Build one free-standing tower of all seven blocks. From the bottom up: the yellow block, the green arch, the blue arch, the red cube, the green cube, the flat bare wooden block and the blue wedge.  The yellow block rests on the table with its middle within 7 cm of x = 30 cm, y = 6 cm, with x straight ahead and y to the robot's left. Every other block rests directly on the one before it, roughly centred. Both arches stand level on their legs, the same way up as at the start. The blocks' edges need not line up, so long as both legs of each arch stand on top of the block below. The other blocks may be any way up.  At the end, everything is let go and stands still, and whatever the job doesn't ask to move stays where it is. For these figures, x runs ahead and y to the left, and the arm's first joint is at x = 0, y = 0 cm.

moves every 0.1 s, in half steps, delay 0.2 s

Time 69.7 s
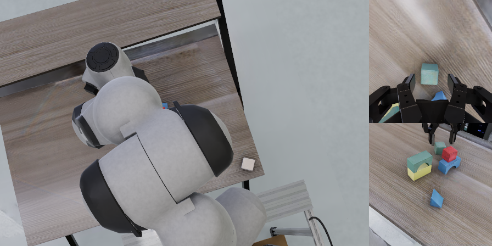C578 R468830333511599496538499593053e492677271

R589454442494446487500
R573492452495466491500
R556514465496480493500
R536516480498490494500
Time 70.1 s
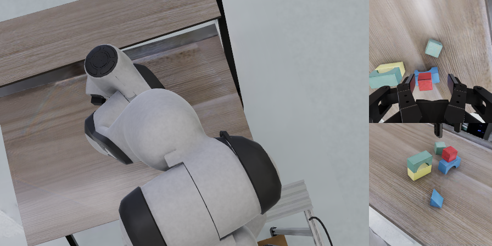C578 R476818329518598500509499600053e505672261

R521512493499494496500
R513506502
R512504505
R510504505
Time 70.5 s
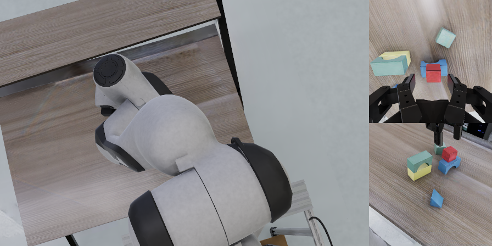C578 R481820325520598498504501600053e508671259

R510504505
R510504505
R508504504
R503504501
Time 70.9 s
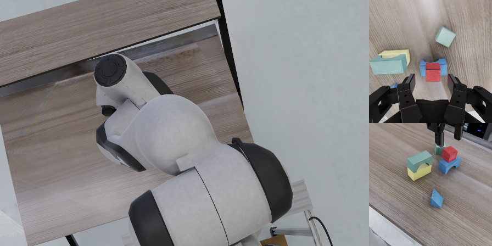C578 R481820325520598499503501600053e508671259

R500504500
R497504499
R497502499
hold
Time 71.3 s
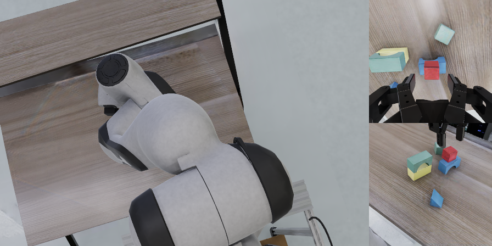C578 R482820325521598499503500600053e508671259

hold
hold
hold
hold
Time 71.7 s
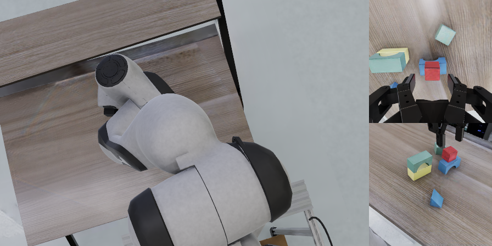C578 R482820325521598499502501600053e508671260

R503516501502504499500
R505534503502506499500
R509548501502506499500
R512556498500506500500
R512548498
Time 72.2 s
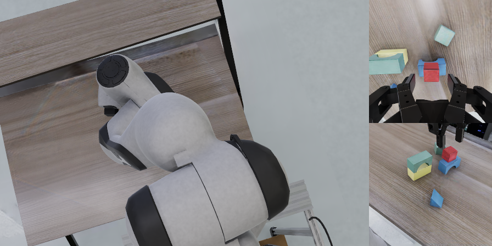C578 R482822326520598500502500600053e506672261

R510536499
R506520500
R503510501500506500500
R501502502500506500500
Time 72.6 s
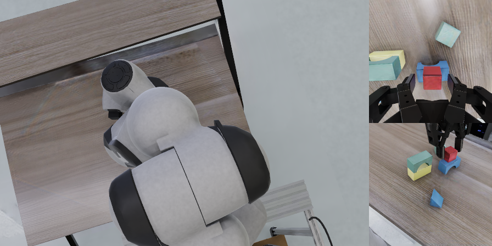C578 R484828325521598499502500600053e501674266

R499500503500506500500
R499500504500506500500
R499500504500506500500
R499500503500506500460
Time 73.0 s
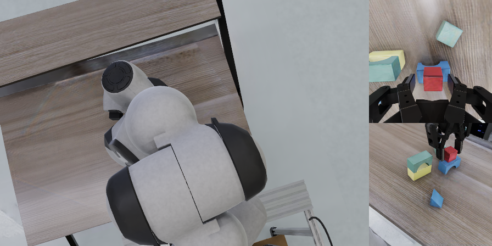C578 R484829325521598499503500600053e500674267

R501500502500504500460
R500500500500502500460
R500500500500500500460
R497488499500500500467
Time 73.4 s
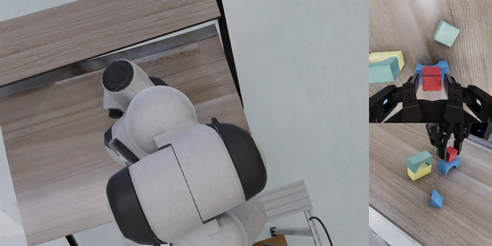C578 R484829325521598499505500600037e500674267

R497476499500500500473
R509462495500506500473
R518450492500512500473
R537458486499538503490
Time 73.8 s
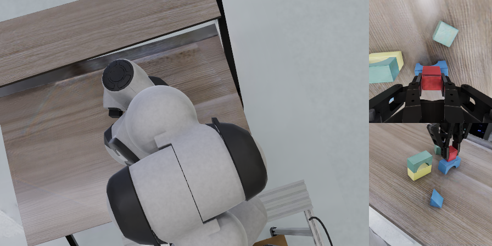C578 R484829326521598499506499600027e501674266

R553470481502558506490
R562488476500580506490
R566504469499594504490
R562516465497600503490
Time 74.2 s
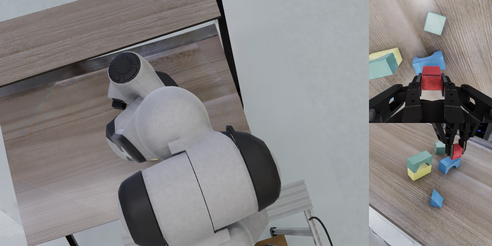C578 R488825326520598496526499597027e505673264

R557524467496600501490
R550534473496584499490
R545544477495568497490
R531546486497542497490
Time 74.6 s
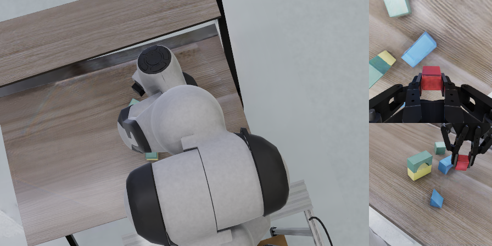C578 R497828323513598487569500572027e507673265

R518544492499524496490
R510534497501510496490
R503524501
R499514504
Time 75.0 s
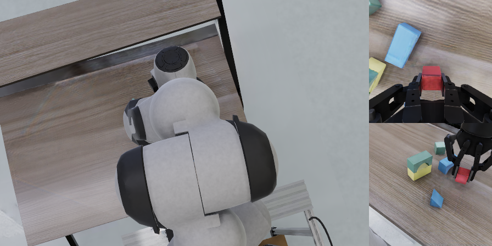C578 R502834321510598482584501554027e503675270

R497506505
R497502505
hold
hold
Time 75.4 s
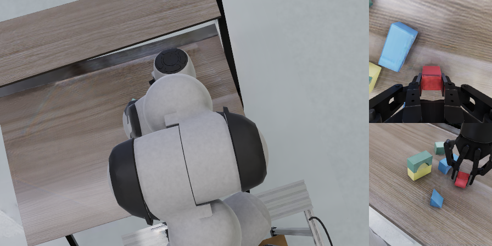C578 R502836321512598481585500553027e501676273

hold
hold
hold
hold
hold
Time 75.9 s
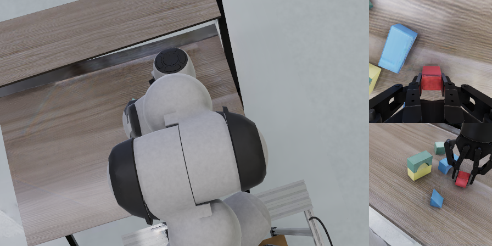C578 R502836321511598482585500553027e500676273

hold
R499502498
R499506498
R499506498
R501506497
R501504497501498502521
R501502497501498502521
